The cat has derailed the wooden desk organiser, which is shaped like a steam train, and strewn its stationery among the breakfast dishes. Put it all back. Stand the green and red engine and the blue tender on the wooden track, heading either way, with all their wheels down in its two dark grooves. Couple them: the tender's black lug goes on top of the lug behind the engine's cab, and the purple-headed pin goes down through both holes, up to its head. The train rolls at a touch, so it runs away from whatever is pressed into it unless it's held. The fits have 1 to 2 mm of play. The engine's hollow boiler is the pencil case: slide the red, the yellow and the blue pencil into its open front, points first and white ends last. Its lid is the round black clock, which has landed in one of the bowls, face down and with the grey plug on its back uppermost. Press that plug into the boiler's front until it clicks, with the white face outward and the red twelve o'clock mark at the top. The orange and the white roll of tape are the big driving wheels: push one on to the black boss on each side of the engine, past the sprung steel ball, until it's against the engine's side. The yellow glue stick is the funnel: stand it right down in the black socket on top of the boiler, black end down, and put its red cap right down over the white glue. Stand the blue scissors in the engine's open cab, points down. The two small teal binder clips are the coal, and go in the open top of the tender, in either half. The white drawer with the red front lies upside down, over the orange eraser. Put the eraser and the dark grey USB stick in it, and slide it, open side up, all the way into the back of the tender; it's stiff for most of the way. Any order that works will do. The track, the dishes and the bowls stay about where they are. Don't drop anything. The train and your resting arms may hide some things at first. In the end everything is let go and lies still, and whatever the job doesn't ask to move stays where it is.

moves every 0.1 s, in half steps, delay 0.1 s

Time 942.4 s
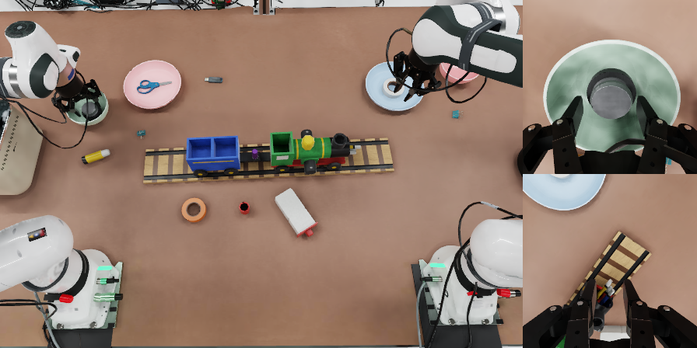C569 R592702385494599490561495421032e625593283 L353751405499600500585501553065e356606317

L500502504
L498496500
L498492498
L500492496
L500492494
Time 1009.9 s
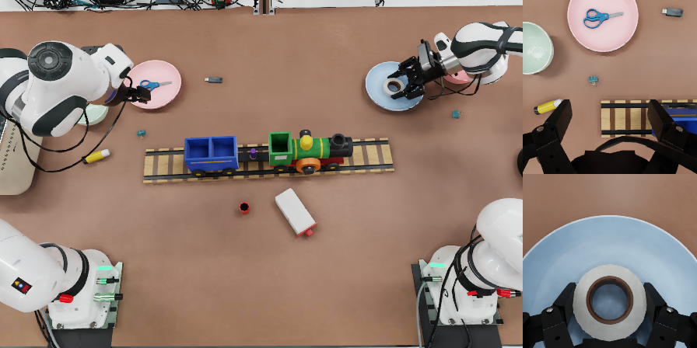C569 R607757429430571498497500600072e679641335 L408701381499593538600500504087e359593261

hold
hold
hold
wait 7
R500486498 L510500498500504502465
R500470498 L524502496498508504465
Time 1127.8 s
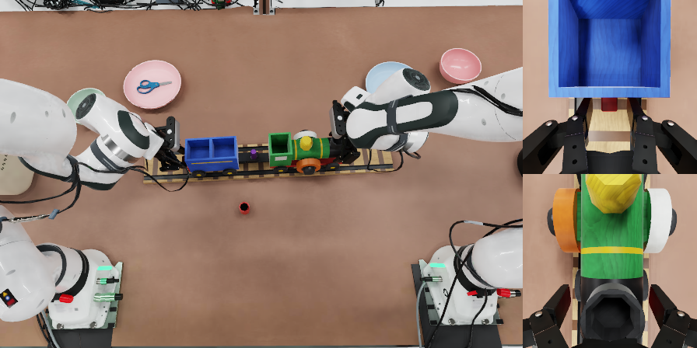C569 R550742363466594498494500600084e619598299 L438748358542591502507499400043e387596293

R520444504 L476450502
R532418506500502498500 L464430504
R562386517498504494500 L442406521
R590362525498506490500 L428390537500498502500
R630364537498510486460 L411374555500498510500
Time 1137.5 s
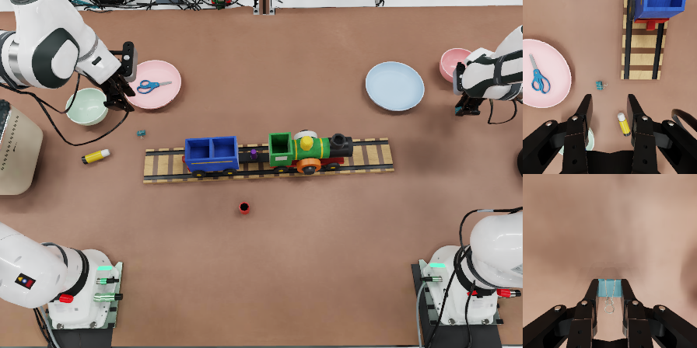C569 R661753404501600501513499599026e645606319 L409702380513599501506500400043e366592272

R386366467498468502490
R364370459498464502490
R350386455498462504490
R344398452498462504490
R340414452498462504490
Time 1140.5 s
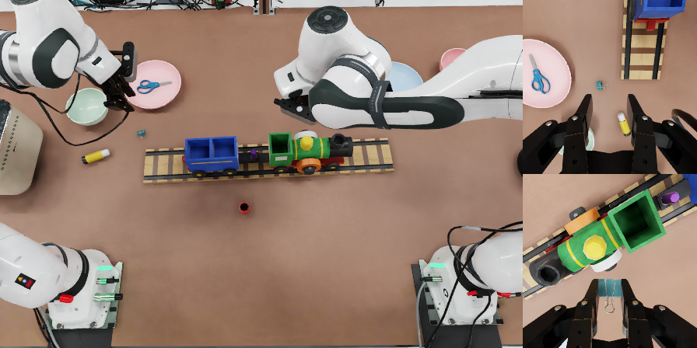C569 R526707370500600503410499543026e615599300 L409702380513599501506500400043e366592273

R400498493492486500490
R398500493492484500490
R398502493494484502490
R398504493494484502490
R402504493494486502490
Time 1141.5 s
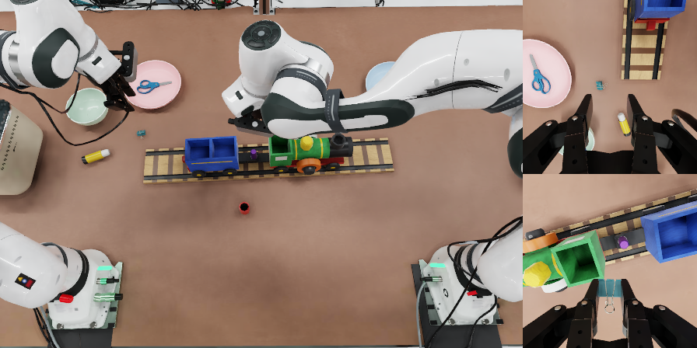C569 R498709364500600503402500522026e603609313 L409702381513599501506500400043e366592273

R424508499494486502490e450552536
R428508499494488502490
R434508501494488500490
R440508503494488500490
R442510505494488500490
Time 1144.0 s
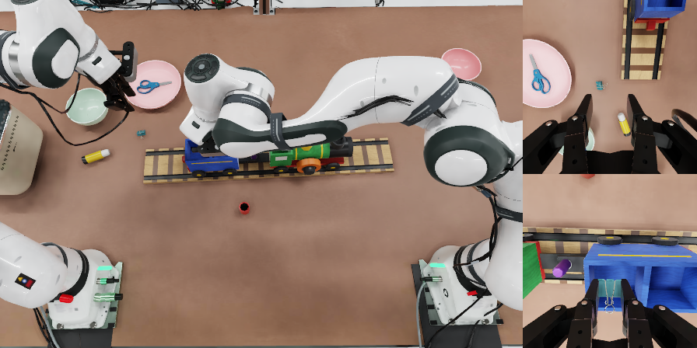C569 R471725358501600501400501493026e582631320 L409702381513599501506500400043e366592273

R488504514
R488504512
R490506510
R494504504
hold
R500498496
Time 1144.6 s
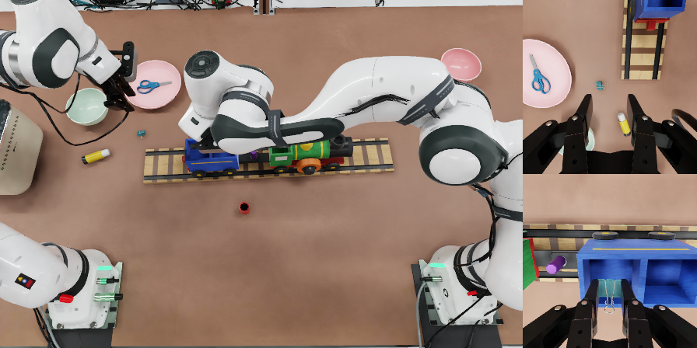C569 R469726360500600500400500494026e581633321 L409702381513599501506500400043e366592273

R502494494
R502494494
R504496496
R506498498
R508500500
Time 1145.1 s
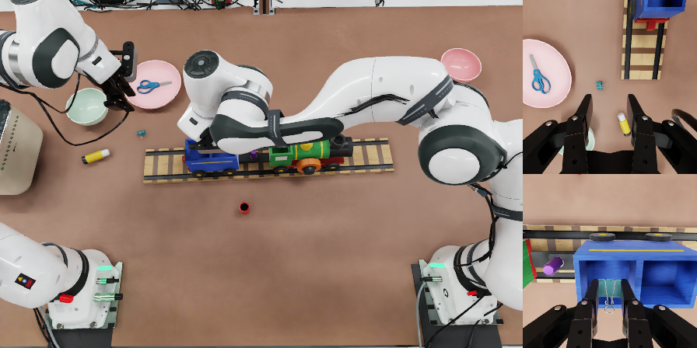C569 R468726359499600500400499493026e581634321 L409702381513599501506500400043e366592273

R508500500
R506500500
R504498498
hold
hold
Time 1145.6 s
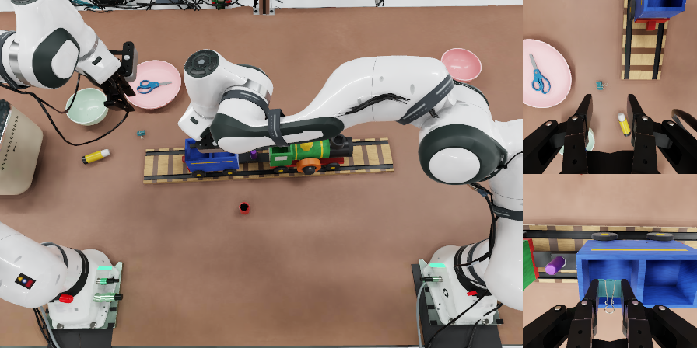C569 R469726359500600500400500494026e581634322 L409702381513599501506500400043e366592273

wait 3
R502500500
R502502500
R502506500
R502508500
R502512500
R502516500
R502534500
R500550500
R498562502
R492570504
R490560506
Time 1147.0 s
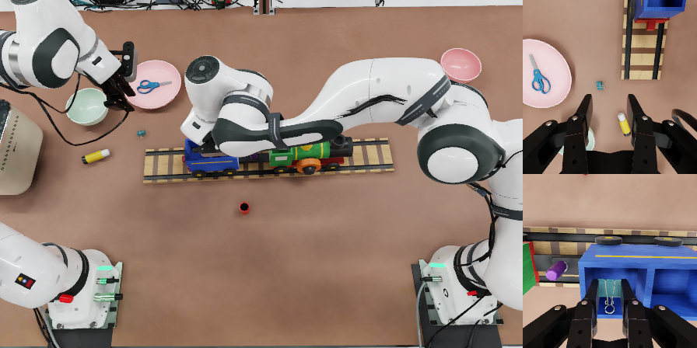C569 R471731359502600499400502492026e581635322 L409702381513599501506500400043e366592273

R490548506
R488530504502504504490
R488518504502504504490
R490512504502504504490
R490510504502504504490
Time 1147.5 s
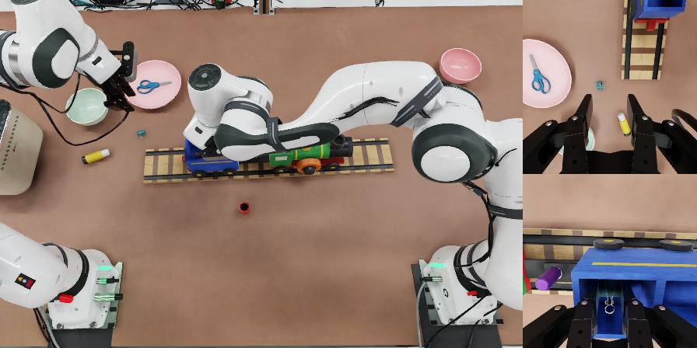C569 R471736359502600499400502492026e580637323 L409702381513599501506500400043e366592273

R490510504502504504490
R490510504502504504490
R492510502
R494510502
R496508500
R496504498
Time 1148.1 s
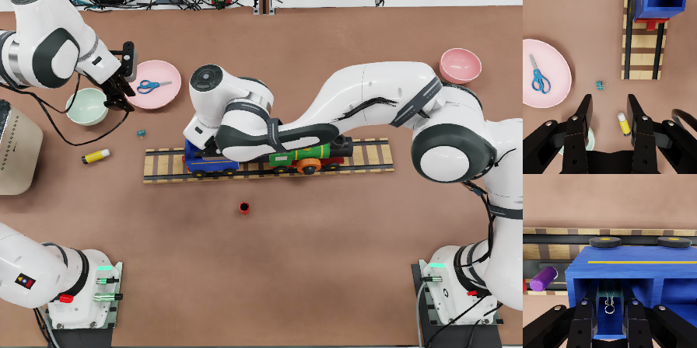C569 R470737359500600499400500494026e580637323 L409702381513599501506500400043e366592273

hold
hold
hold
hold
hold
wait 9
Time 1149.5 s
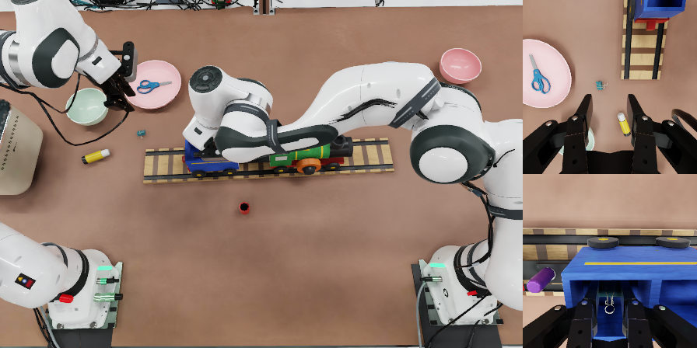C569 R469738359500600500400500494026e579638323 L409702381513599501506500400043e366592273

R502500500500500500514
R502500500500500500505
R502500500500500500505
hold
hold
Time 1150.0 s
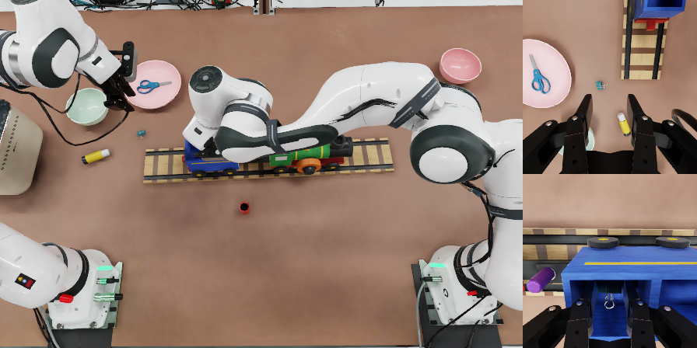C569 R469738359500600500400500494033e579638323 L409702381513599501506500400043e366592273

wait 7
R500486498 L498506502500492500500
R500472498 L496514502498486502500
R502446498 L490534506496464502500
R502422498 L486554508494446504500
R512412496498502498500 L478576514494426506500
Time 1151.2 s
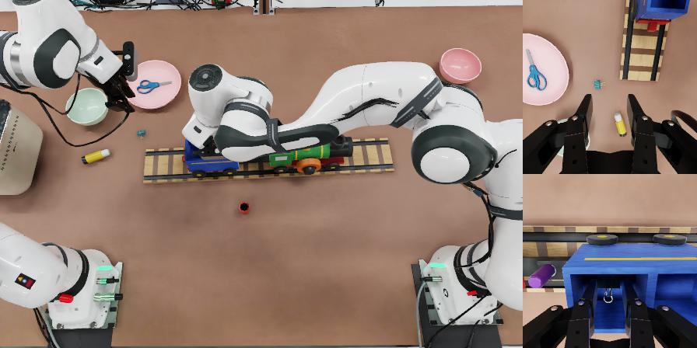C569 R469735360499600501400499494031e580636323 L408704380513599500514498401043e367592274

R520412494496504498500 L474592516494416508500
R552432499494516498500 L474602516494408508500
R580454505494526498500 L474602514494406508500
R622470511494538498500 L474600514496406508500
R650474513496546498500 L472598514496406508500
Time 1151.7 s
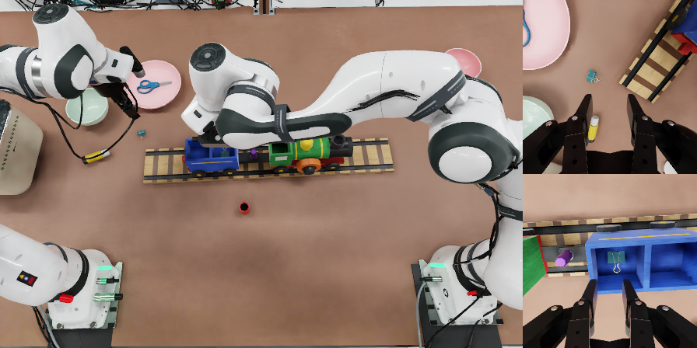C569 R474722363499600502400499503031e585628321 L404719383509600499563494423043e372592284

R668474514498552500500 L472598514498404508500
R676470510498554500500 L472596514498404510500
R678468508500556500500 L474596512500406510500
R678468506500556500500 L474594512502408510500
R674468506502556500500 L476582514502420510500
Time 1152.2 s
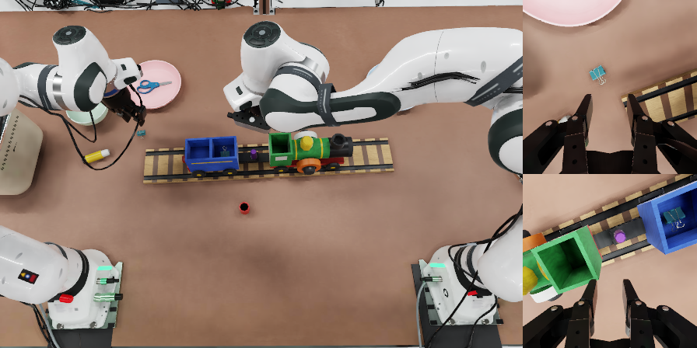C569 R498718369500600499405500531031e601614318 L399735385505600498594495468043e376595296

R672470508502556500500 L476572512502430508500
R668470510502556500500 L480550512504450508500
R666468514502556500500 L482532514504464506500
R664468518504558500500 L488514512506478504500
R662466518504558500500 L492504510506488504500
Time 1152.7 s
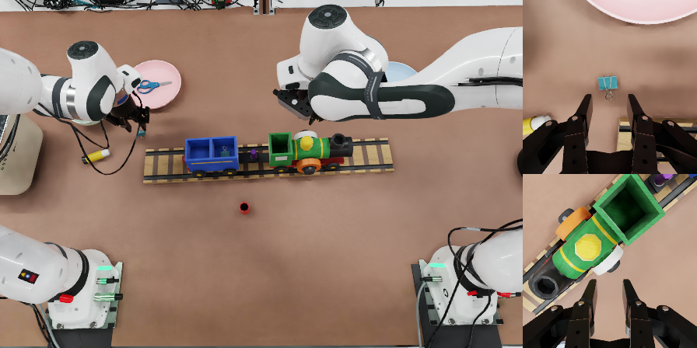C569 R532713375500600499424501565031e616600303 L396749386501600497599499510043e380599306

R660466518504558500500 L496498506506494502500
R658466518504556502500 L496496504506496502500
R656466520504556502500 L496498504506498502500
R654466520504556502500 L496498504506498502500
R650468517502556502500 L496498500
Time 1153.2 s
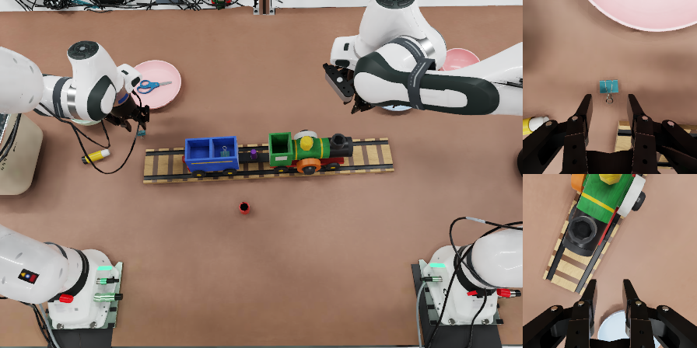C569 R562708381501600499452501588031e623595289 L396749387501600499599499514043e381600307

R646468515502556502500 L496500496
R626470511500548502500 L498500494
R608472507500542502500 L498500494
R574478499500530502500 L498498494
R548482494498522502500 L500496496
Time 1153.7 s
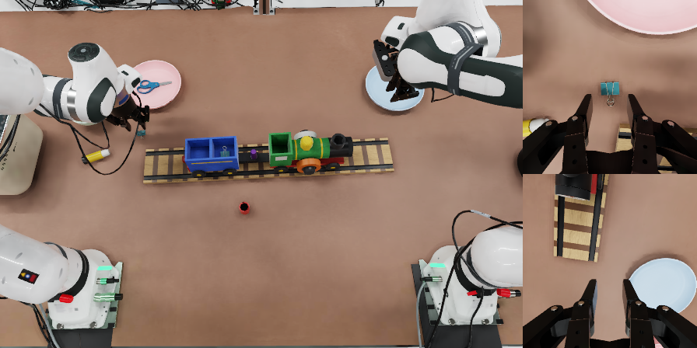C569 R588704387500600501481499598031e627593281 L395750388500600500599500514043e381600307

R520486488498514500500 L500496498
R506488486498508500500 L502494498
R498490486 L502494498
R498490486 L502494498
R498490486 L502494498
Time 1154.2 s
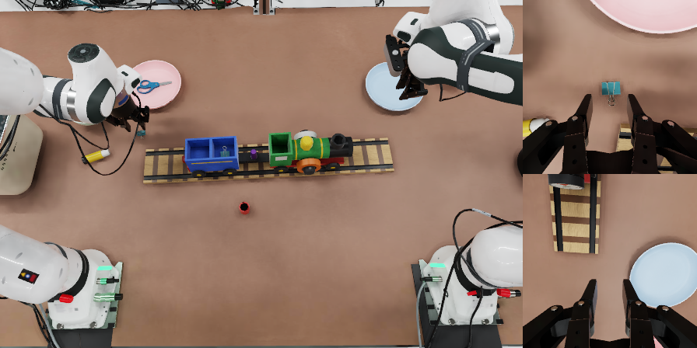C569 R593703387501600501488499599031e627593280 L395750387500600500599500514043e380600307

R498490486 L502494498
R496492488 L502494498
R496494492 L500496498
R496498494
hold
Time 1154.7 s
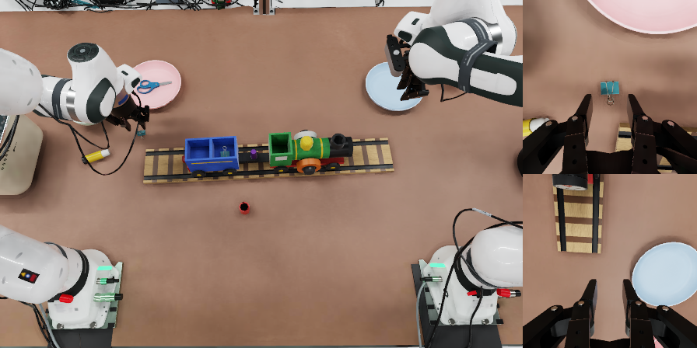C569 R593701386501600500489500599031e627593278 L395749388500600501599500514043e380600307

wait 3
R500500504
R500500504
R500500504
R500500504
R500500504
R500500504
R500500504 L500510500
R500500504 L502520500
R498500504 L502532500498502500500
R498500504 L502544502
R498500504 L500552506
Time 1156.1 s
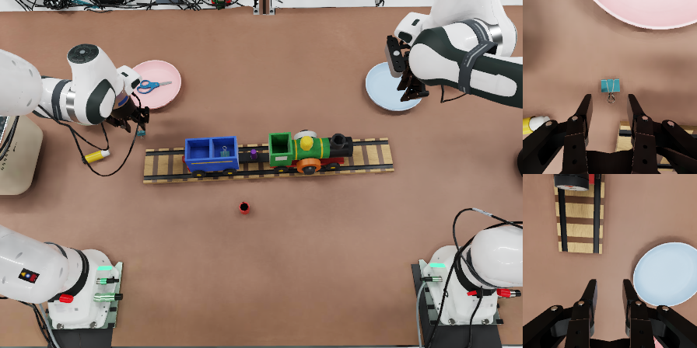C569 R593701385501600500489500599031e627593278 L395750386500600500599500514043e380600307

R498500504 L500558510
R498500504 L500556512
R498500504 L502550514
L502542516
L504536516
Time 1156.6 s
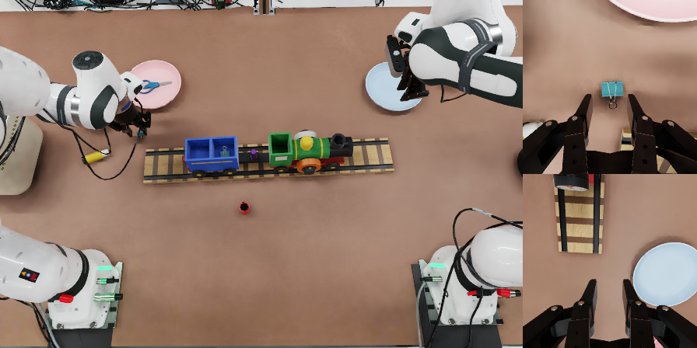C569 R592701386501600500489500599031e627593278 L395755385500600499599501514043e381601310

L504528518
L504524518
L504522518
L504522518
L504522518
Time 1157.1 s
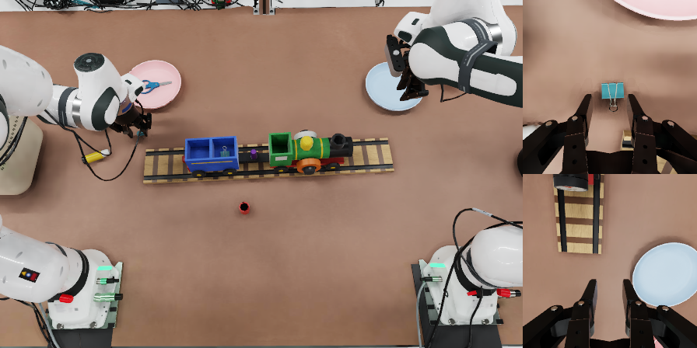C569 R592701386500600500489500599031e627593278 L395756385499600499599501514043e382602312

L504522516
L504518514
L502512508
L502504504
hold
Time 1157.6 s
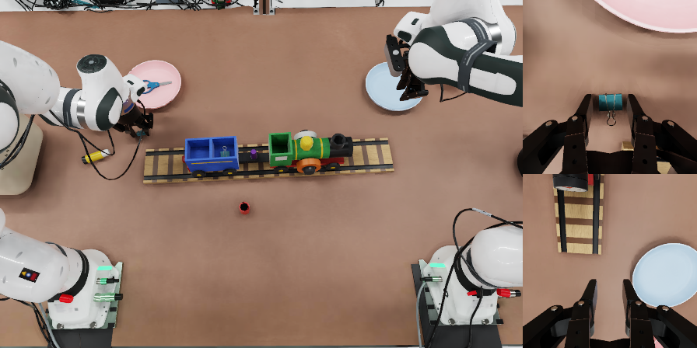C569 R592702386500600500489500599031e627593278 L395760387500600500599500513043e383604315

L500496498
L500496496
L500496496
L500496496
L500496496
L500496496
L500496496
L500496496
L500496496500500500460
L500496496500500500460
L500496496500500500460
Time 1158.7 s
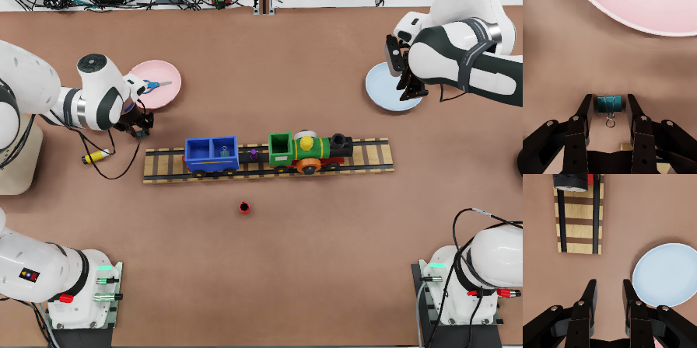C569 R592702386500600500489500599031e627593278 L395759388500600500599500513034e383604315

L500500494500500500474
L500500494500500500474
L500500494500500500474
L500500494
L500500494
L500500494
L498500494
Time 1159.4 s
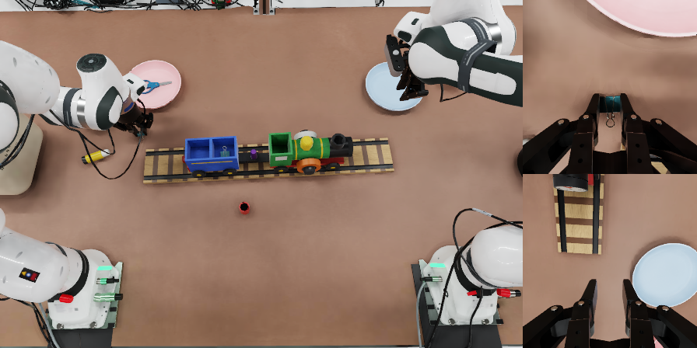C569 R592702386500600500489500599031e627593278 L396759388500600500599500513026e383604315

hold
hold
hold
hold
hold
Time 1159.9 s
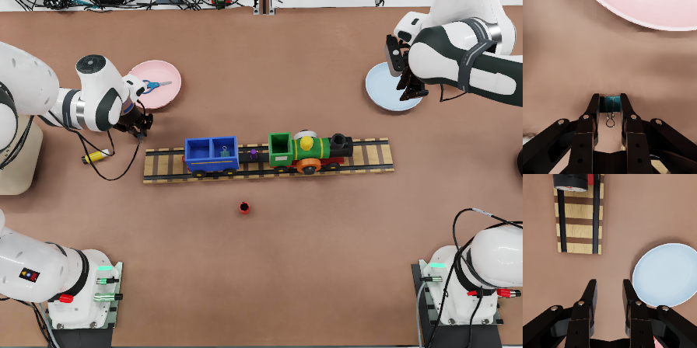C569 R592702386500600500489500599031e627593278 L395759387500600500599500513026e383603313

hold
L500486502
L500472502
L506444500
L510416498
L536382482500502502490
L558360469
L584350451500502504490
L603352439
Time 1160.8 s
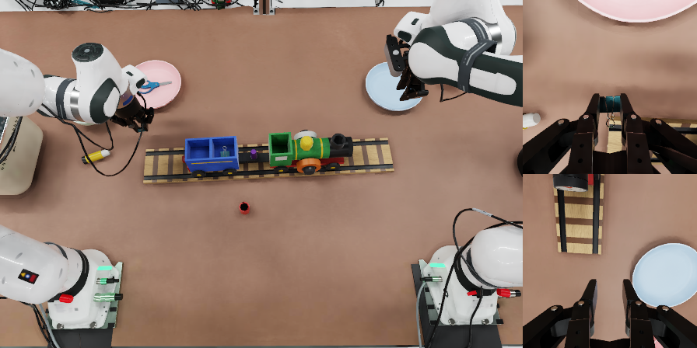C569 R592702386500600500489500599031e627593278 L402746385502600499599498512026e380598303

L615368431502504504490
L621384429502504506490
L627406427502504506490
L631422429502502508490
L629442435502502508490
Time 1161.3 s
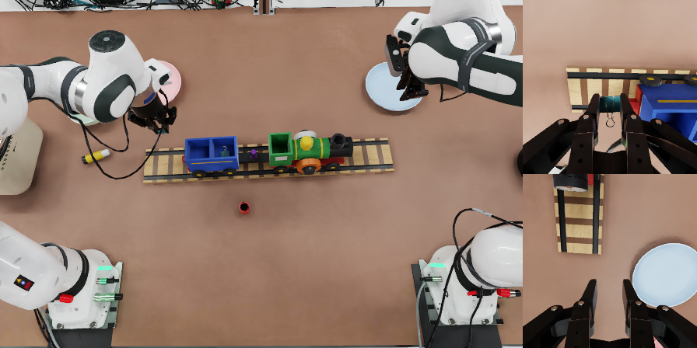C569 R592702386500600500489500599031e627593278 L424725372503600499600497508026e377593285

L625454443502500508490
L602476463502500506490
L580492477502498506490
L550516496502498506490
L530534508500496506490
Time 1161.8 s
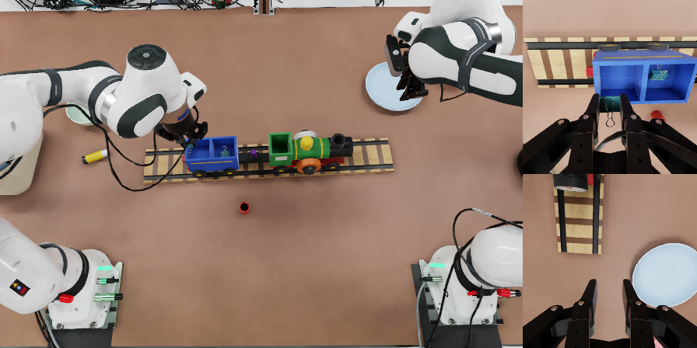C569 R592702386500600500489500599031e627593278 L447719357502600499600498505026e379592280

L518542520502496504490
L516546526502496504490
L514534526502496504490
L512522524504496504490
L510510524504496504490
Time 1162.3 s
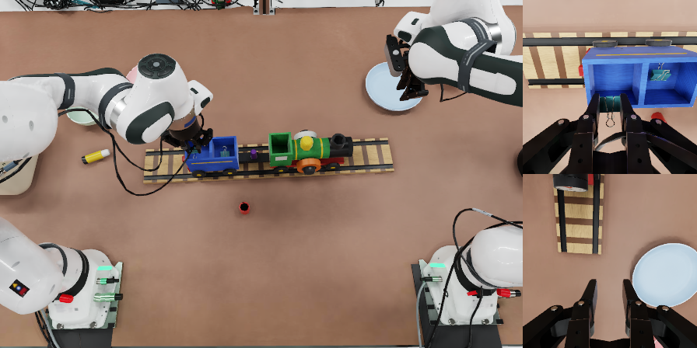C569 R592701386500600500489500599031e627593278 L449725356501600498600499504026e382593284

L510502524504496504490
L510500524504496504490
L510500524504496504490
L510500524504496504490
L510502520
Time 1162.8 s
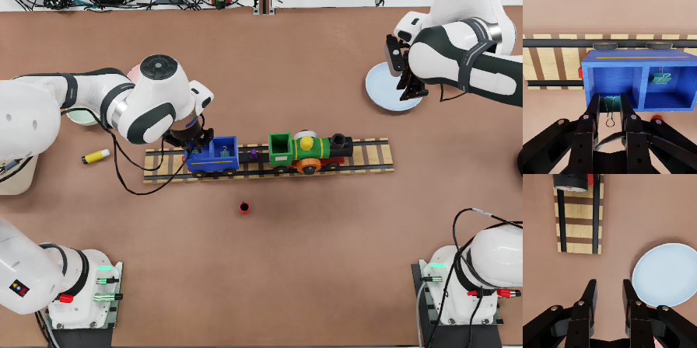C569 R592701386500600500489500599031e627593278 L449726357501600499600499506026e382593285

L508504512
L504504506
hold
hold
L496496496
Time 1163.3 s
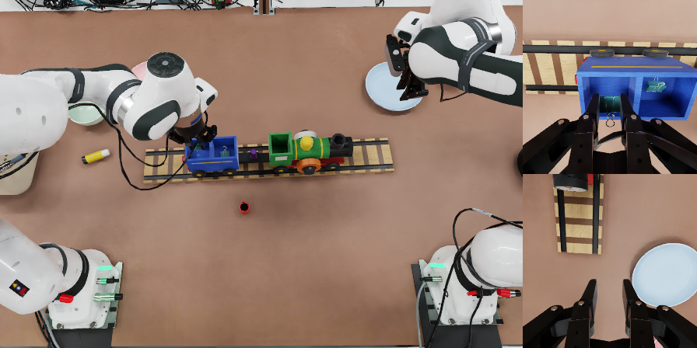C569 R592701386500600500489500599031e627593278 L451727360500600499600500507026e384594287

L496494496
L496494496
L496494496
L496494496
L496494496
L496496496
L496496496
L494498496
L494500498
L494504498498500498490
L494508498
L492512500
L494528500
L494546500
L496558500
L500568504
L502562508
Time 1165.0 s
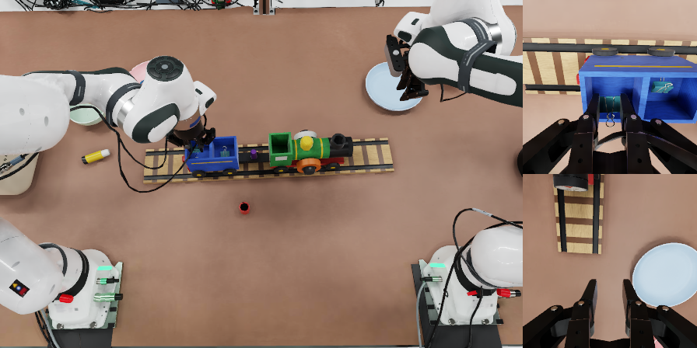C569 R592701386500600500489500599031e627593278 L449730359499600499600501507026e385594288

L504554510
L504540512
L504528512
L504522512
L504518512
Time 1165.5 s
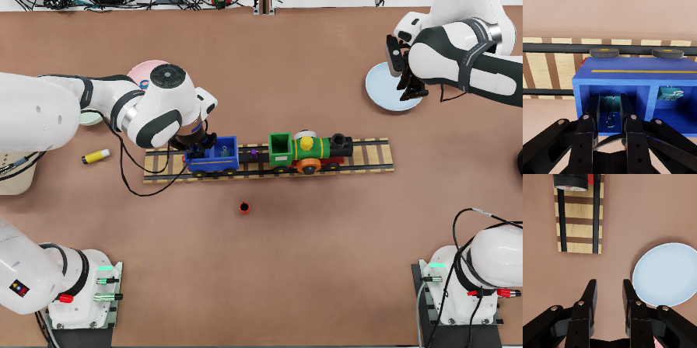C569 R592701386501600500489500599031e627593278 L449735358499600498600501507026e387595291

L504518512
L504518512
L502518510
L500514508
L500508506
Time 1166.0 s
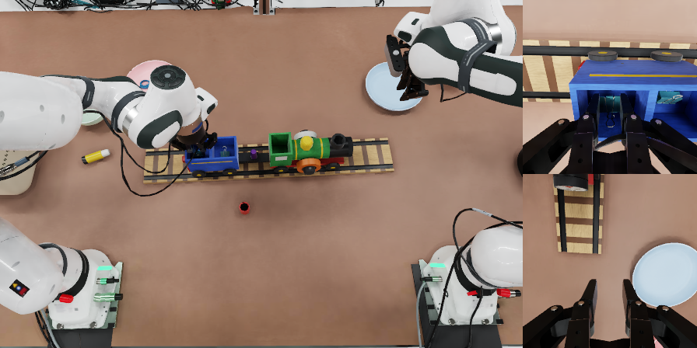C569 R592701386501600500489500599031e627593278 L450737359500600499600500507026e387596292

L500502504
L502496502
L502494502
L502494500
hold
